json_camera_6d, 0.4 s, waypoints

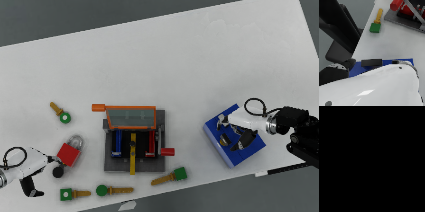R 197 98 1173, -47 64 61, -52 -76 40, 62, tips -17 105 205, -16 187 217, -32 110 174, -53 115 167, -72 125 156. L -301 202 1095, 48 60 64, 46 -80 40, 84, tips 28 94 188, 28 208 192, 39 126 148, 60 131 142, 81 134 135. Camera 1276, 0 -25 -97
{"right": {"position": [0.197, 0.098, 1.173], "rotation": [-0.716, 0.130, -0.686, -0.519, -0.756, 0.399], "gripper": 0.062, "thumb": [-0.017, 0.105, 0.205], "index": [-0.016, 0.187, 0.217], "middle": [-0.032, 0.110, 0.174], "ring": [-0.053, 0.115, 0.167], "little": [-0.072, 0.125, 0.156]}, "left": {"position": [-0.301, 0.202, 1.095], "rotation": [-0.748, -0.101, 0.656, 0.456, -0.796, 0.397], "gripper": 0.084, "thumb": [0.028, 0.094, 0.188], "index": [0.028, 0.208, 0.192], "middle": [0.039, 0.126, 0.148], "ring": [0.060, 0.131, 0.142], "little": [0.081, 0.134, 0.135]}}

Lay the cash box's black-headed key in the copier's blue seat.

{"right": {"position": [0.198, 0.098, 1.172], "rotation": [-0.717, 0.133, -0.684, -0.521, -0.754, 0.399], "gripper": 0.018, "thumb": [-0.018, 0.113, 0.202], "index": [-0.019, 0.172, 0.220], "middle": [-0.032, 0.110, 0.174], "ring": [-0.053, 0.115, 0.167], "little": [-0.072, 0.125, 0.156]}, "left": {"position": [-0.301, 0.202, 1.095], "rotation": [-0.748, -0.101, 0.656, 0.456, -0.796, 0.397], "gripper": 0.084, "thumb": [0.028, 0.094, 0.188], "index": [0.028, 0.208, 0.192], "middle": [0.039, 0.126, 0.148], "ring": [0.060, 0.131, 0.142], "little": [0.081, 0.134, 0.135]}}
